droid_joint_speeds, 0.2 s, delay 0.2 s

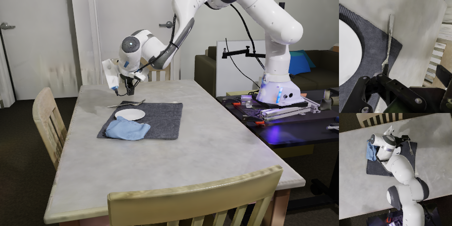R joints -10 48 16 -85 -67 112 -153, 707 -143 121, 5 -73 -68, 17 -67 73, 88. Camera 771 1168 505, -19 -91 -38, -98 21 0

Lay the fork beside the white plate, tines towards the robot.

done
